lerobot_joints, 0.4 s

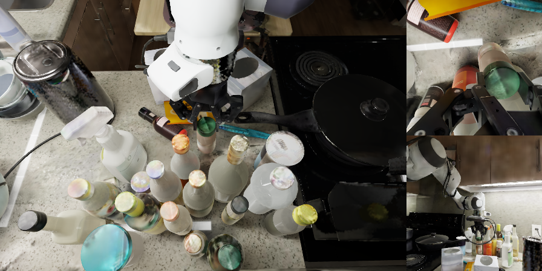R joints 21 33 -31 -93 21 126 -11, 699 -48 166, 7 1 -100, 7 100 1, 44. Camera 936 -54 592, -45 0 -90, 0 100 0
{"j1.pos": 21.2, "j2.pos": 32.5, "j3.pos": -30.6, "j4.pos": -93.4, "j5.pos": 20.6, "j6.pos": 125.6, "j7.pos": -10.7, "grip.pos": 49}

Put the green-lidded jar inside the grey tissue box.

{"j1.pos": 29.5, "j2.pos": 4.1, "j3.pos": -32.0, "j4.pos": -116.6, "j5.pos": 4.0, "j6.pos": 125.2, "j7.pos": -20.7, "grip.pos": 4}
